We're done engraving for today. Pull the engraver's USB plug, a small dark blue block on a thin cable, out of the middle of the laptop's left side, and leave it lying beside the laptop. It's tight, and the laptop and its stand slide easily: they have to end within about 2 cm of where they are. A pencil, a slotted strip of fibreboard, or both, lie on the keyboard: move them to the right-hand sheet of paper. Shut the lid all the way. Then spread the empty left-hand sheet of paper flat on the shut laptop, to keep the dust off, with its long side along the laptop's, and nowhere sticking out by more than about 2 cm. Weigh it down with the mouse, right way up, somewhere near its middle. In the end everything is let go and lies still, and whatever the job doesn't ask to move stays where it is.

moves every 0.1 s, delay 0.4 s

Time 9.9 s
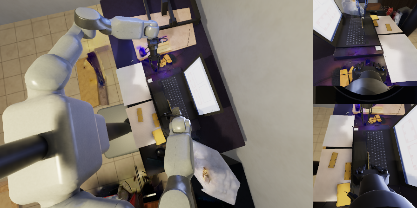C582 R527733268497594534597494525029e514593184 L504749349518582445403507479038e417646364

hold
hold
hold
hold
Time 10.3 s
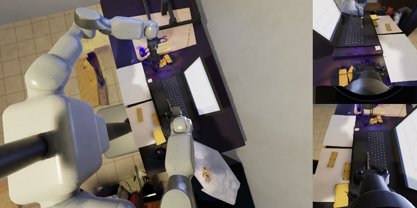C582 R527733269497593535596493527029e515595183 L503749349517582445402507479038e417646364

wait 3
R499503501
R499505502500501500500
R498507503500502500500
R497506503e503514494
R497506502e503516492
R498507501500501501500
R499507500
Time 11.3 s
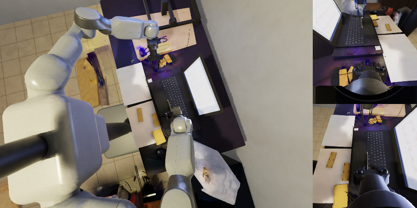C582 R528734269497593536596493526029e515597183 L504749349517582445402507479038e417646364

R499507500
R499507500e502511497
R499507500e502511495
R498504500500501501471
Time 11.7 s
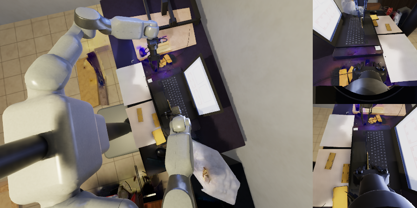C582 R527736270497593536597493525029e516601181 L504749349517582445402507479038e417646364

R499501499500501501471
R500500499500501500480
R500501499499500500494
R499501499499500500494
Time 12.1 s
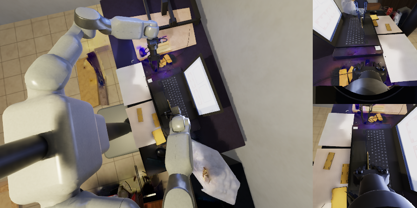C582 R527739271498593536597493525025e516604181 L504749349517582445402507479038e417646364

R499500500500500500494
hold
hold
hold
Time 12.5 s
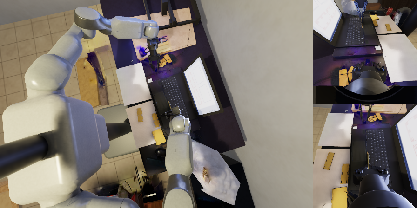C582 R527739270498593536597493524008e516604180 L504749349517582445402507479038e417646364

hold
R497490498 L500488500
R495479497 L500475500
R484471490500498500493 L510458501499499499500
R473470484500495500493 L519449500498497499500
R459482474500491501493 L537449504498493498489
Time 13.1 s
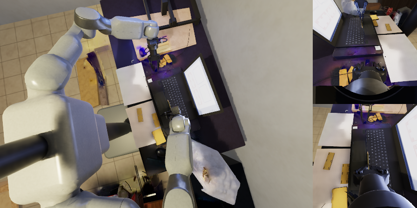C582 R527739270497593535597493524008e516603180 L503749349517582445402507479038e417645364

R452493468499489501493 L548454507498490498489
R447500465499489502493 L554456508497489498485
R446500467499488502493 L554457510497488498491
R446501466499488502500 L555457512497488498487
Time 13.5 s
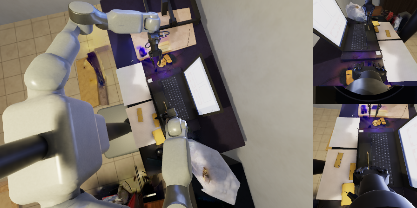C582 R518729266495593535595494529008e515596174 L508733351520581444403506475037e416641366

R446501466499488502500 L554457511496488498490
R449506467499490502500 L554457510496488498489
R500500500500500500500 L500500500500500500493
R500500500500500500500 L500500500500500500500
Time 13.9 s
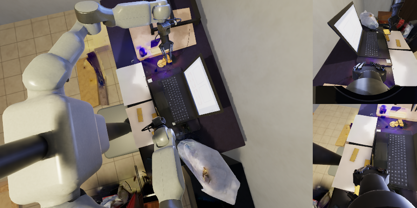C582 R497729253487594532589497545000e513592167 L529716354530578445409507460021e426639364

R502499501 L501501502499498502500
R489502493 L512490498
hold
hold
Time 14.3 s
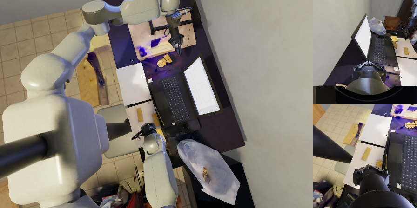C582 R486730246483594530585498552000e512591164 L541706357537576446413508452006e435637362

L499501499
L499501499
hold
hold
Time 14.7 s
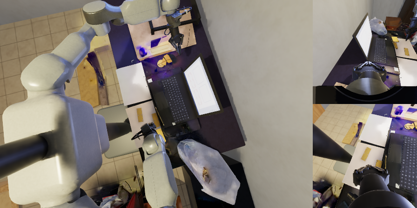C582 R484730245483594530585498553000e512590164 L543705357538575446414508450005e436638361

R510500505500503499525
R519500510501506499525
R531501517501509498525
R539503520501511498511
R540508521501509498506
R537512520501507498500
R526511515501505499500
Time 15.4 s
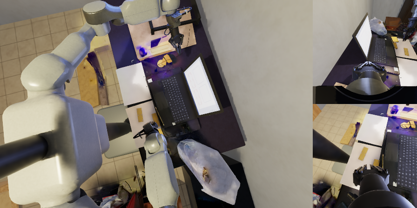C582 R489730247486594532587497548021e512591164 L543705357537575446414507450005e436638361

R518508512
R508504506
R502501504
R498500502
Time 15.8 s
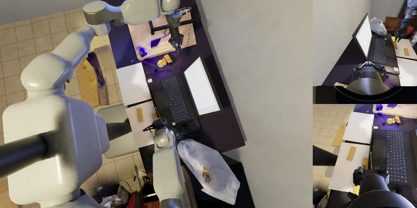C582 R504733254493594534593494537030e514595167 L543705357537576446414507450005e436638361

R498500502
hold
hold
hold
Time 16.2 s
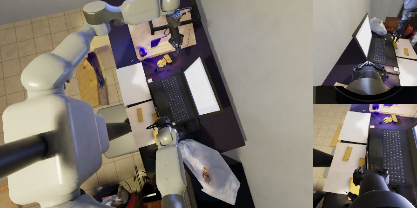C582 R508735256493593535593493536030e515597168 L543705357537576446414507450005e436638361

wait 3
R500502500
R500505501
R500507502
R500507502
R500505501
R500505501
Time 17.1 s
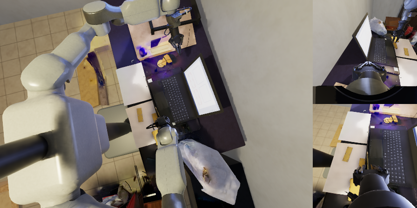C582 R508735257493593535593494536030e515597169 L543705357537576446414507450005e436638361

R500506501
R500507500
R500505500
R501506499
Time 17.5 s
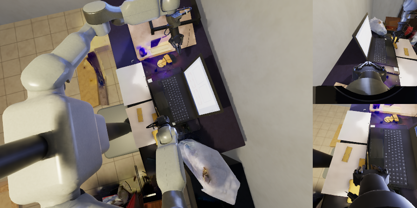C582 R507737257493593535593494536030e515599170 L543705357537576446414507450005e436638361

R501507499
R501507498
R500505499500500500470
R500500500500500500470
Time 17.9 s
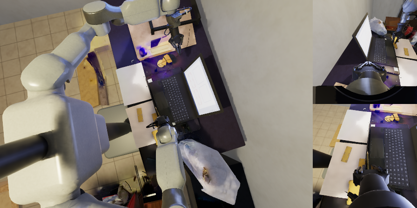C582 R507739258493593535593494536030e516601171 L543705357537576446414507450005e436638361

R500500500500500500480
R501499500500500500494
R502500500500500500494
R501500500500500500494
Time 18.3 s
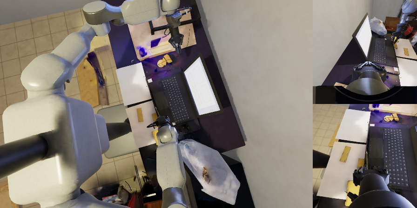C582 R508740258493593536593493536014e516601171 L543705357537576446414507450005e436638361

hold
hold
hold
R497488498 L508493502500498500495
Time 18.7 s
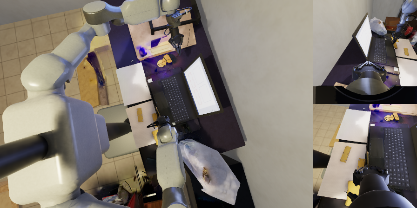C582 R508740258493593535593494536007e516602171 L543705357537576446414507450005e436638361

R494477496 L516486503499496500495
R481470486 L531474504499494499500
R468471477 L539469506499492499500
R453483467499500502494 L549469496498493498500
R447494462498501503494 L553474489499495499500
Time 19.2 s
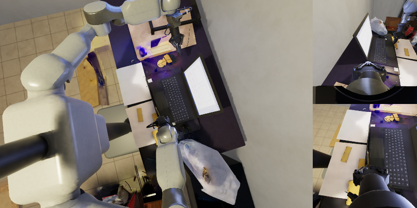C582 R507738258493593535593494536007e515600170 L544704357538576446414507449001e438637361

R444503461498501503494 L552481476
R444507462499500503494e497502485 L550484470
R454520468499500503494e502512497 L536490460
R463532474 L526491451
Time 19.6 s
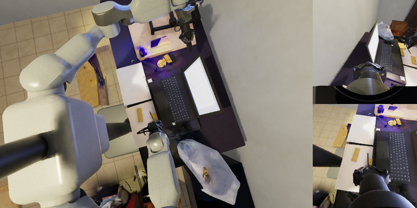C582 R494730249492593535593494536007e512593161 L560694356543574448419507442000e450633355

R474537482 L514494451
R478537486 L510495450
R489528493 L506497464
R495520496 L504498475e497498503
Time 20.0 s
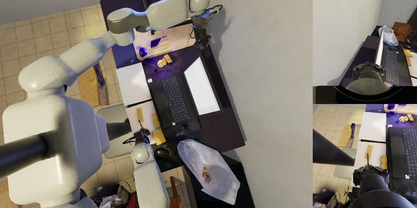C582 R476735237491593534593496536007e512596157 L578688342544574449420506440000e466629344

R498510499499500500516e502504509 L502499487e498495503
R499505498499500500516e502499508 L499500497
R499501499500500500513
R502500499
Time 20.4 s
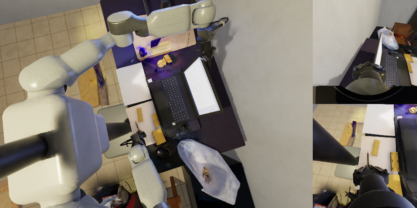C582 R469746233489594534593498536008e514607159 L582687325544574449420507440000e465631344

R502501499
R501501499
R501501499
hold
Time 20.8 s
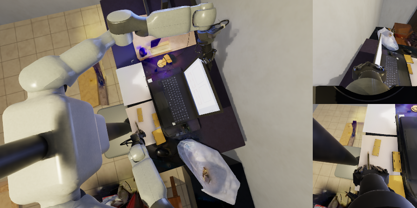C582 R469748233489594533593498536021e515608162 L582687323544574449420507440000e464630345

hold
R501489499 L490498497
R500478499 L480495494
R508467493500494501509 L466495488
R516461487501489501509 L457494483
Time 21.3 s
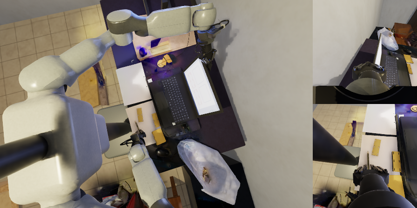C582 R469748233489594533593498536021e515607161 L582687323544574449420507440000e463631346

R537470477502483499523 L450496479
R543480470502478500519 L448498478
R553488464501478499529 L447503478500499500500
R553489464501478499520 L447506478501497500500
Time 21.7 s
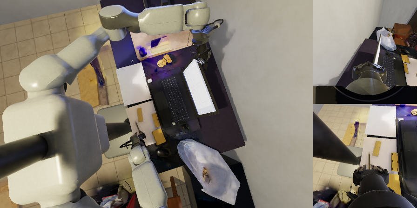C582 R470740230485594532591500541026e513599158 L573684322545574450421507439000e453632353

R551492463500477499525 L447513477502494501500
R550495464500477500516e497499492 L448516477502492502500
R548502464501477500515e502510494 L449522477502491502500
R547508466502477500508 L450528482503491503500
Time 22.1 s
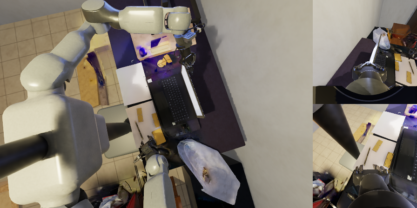C582 R484732218473592529574500568054e507583153 L553684316546574451423507437000e434634363

R540513469501480501505 L452535482503491504500
R535515473500483501500 L456537482503490503500
R525512482500487500500e507523497 L460541483502489503500
R518509488500491500500e504520493 L463543484501490504500
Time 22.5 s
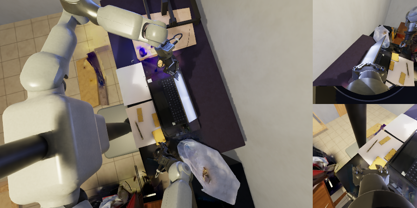C582 R502731204464591520546499589077e506583151 L534691310551576460433507426000e415627369

R507504497501496501500 L467548486501490504500
R503502499 L471550488501489504500
L476553491501489504500
Re498505491 L481553492501489504500
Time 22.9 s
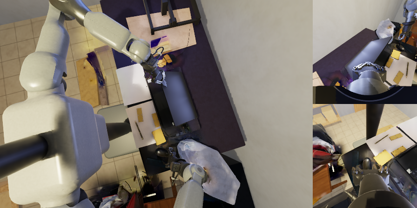C582 R515735194460591511524499597080e509589152 L518705305554579472445508417000e406623370

R499499502e498507489 L487547495501490504500
R499500503 L491541498501492503500
L497530501501494502500
L498524502501495502500
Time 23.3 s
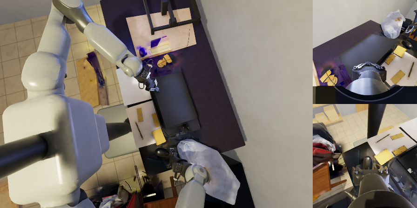C582 R516736193459591510522499597080e509592150 L508724302555582482459507409000e406628369

L501517503501497501500
Re497507488 L500514503501498500500e510501499
Re497507489 L501508503e507499500
L501504503
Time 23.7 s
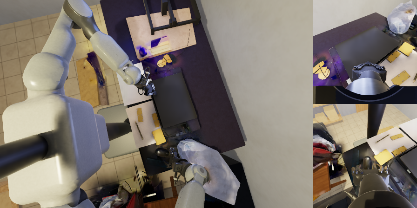C582 R516736193459590511522499597080e508594148 L504738300553584488468507405000e411634368

L502502503
L501502503
L501502503
L501502503
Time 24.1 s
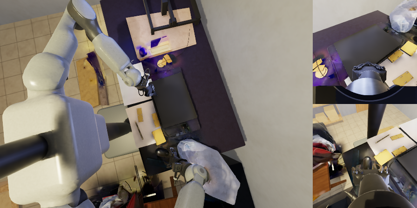C582 R516736193459590511522499597080e508595146 L504742300553584489470507405000e414635367

L501502503
L501502503
L501502503
L501502503
L497492505
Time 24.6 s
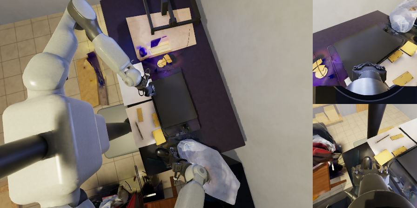C582 R516736193459590511522499597080e508595146 L504742300553584489470507405000e414635368

L494481507
L485472517500496500514
L478470524500493499507
L467481536501489500509
L463490540500487500500
L457498544500485501511
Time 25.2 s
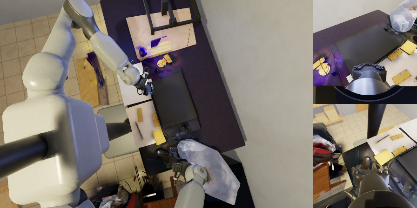C582 R516736193459590511522499597080e508595146 L501739303552585490471507404001e409632368

L456500543500485501509
L456500543500485501513
L457500544500485501509
L457501544500485501513
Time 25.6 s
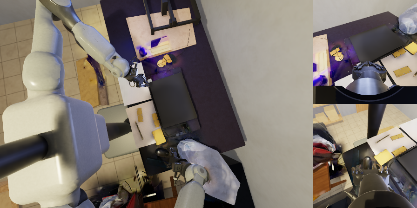C582 R516736193459590511522499597080e508595146 L488732318553585499487507401011e391621369

L457501544500485501509
L457507544500487501511e484468489
L458513546500488501507e494472493
L464522539501493502505
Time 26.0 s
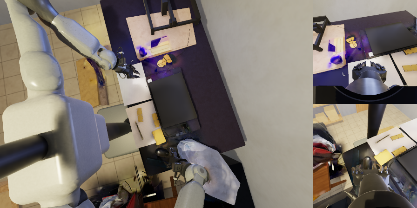C582 R516736193459590511522499597080e508595146 L470732336551585511509507401025e375609365

L472527533501497501500
L481524521
L485518518
L494509508
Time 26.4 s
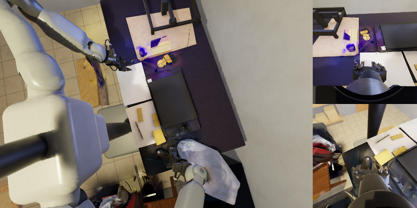C582 R516736193459590511522499597080e508595146 L453736353548586518526506404037e368599361

L498504504
hold
hold
hold
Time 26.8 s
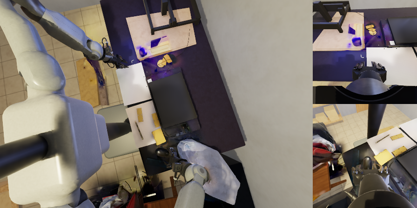C582 R516736193459590511522499597080e508595146 L445744360547586519527507404038e370599362

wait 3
L501506499
L502513497
L500514496
L499511499
L499506501501499500462
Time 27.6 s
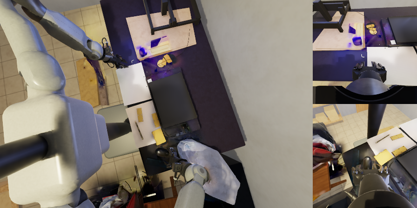C582 R516736193459590511522499597080e508595146 L446745361547586519527507404038e371600363

L499503501501499500462
L499501499500500501473
L500500499499500500492
L501499499500500500493
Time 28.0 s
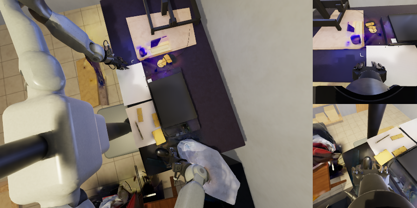C582 R516736193459590511522499597080e508595146 L446749360547586520527507404033e374603364

L501499500500500500493
hold
hold
L496490497
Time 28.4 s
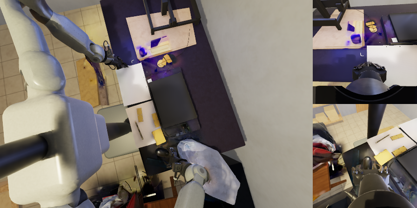C582 R516736193459590511522499597080e508595146 L446750360547586520528507404008e374604364

L491479495
L493462490
L498451487
L505443482495501497493
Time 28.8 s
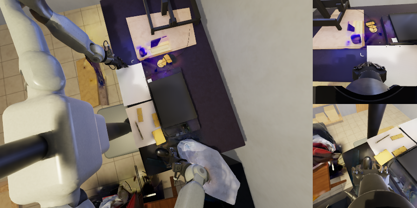C582 R516736193459590511522499597080e508595146 L445749360546586520528508404008e373603364

L508441478492500496493e477454469
L510441478489500496493e481455467
L510443473486501495493
L510444475485500494493
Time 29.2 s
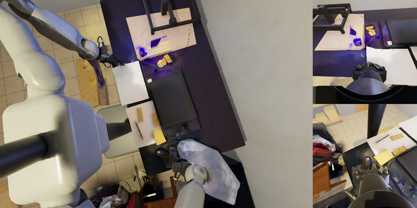C582 R516736193459590511522499597080e508595146 L442734357546587519528506404008e364591357

L510444475484500494493
L511443477485500495493
L511443480486499495493e492474468
L511447483487499495493e497476472
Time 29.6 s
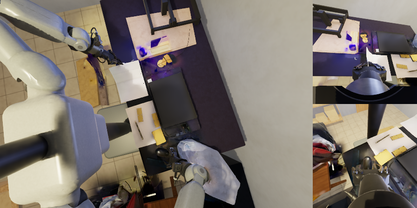C582 R516736193459590511522499597080e508595146 L445711346551586504528487405008e355574343

L507453486489499497493
L506466492492499498493
L505476495495499499493
L503488498e506489494
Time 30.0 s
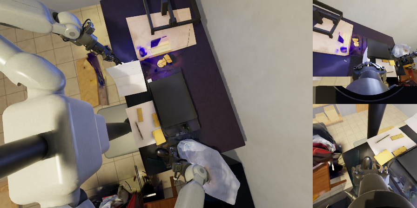C582 R516736193459590511522499597080e508595146 L450689336558580485527464411008e350565330

L501495501e507491497
hold
hold
hold
